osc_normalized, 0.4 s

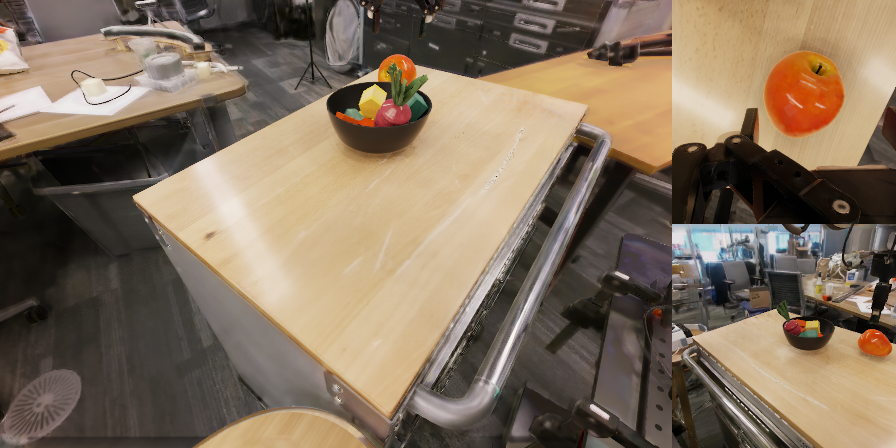R 703 -231 113, 0 0 -100, 98 22 0, 88. Camera 352 387 299, 46 -54 -70, -78 -63 -3

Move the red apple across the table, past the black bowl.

[0.004, -0.040, -0.118, 0.000, 0.000, -0.141, -1.00]
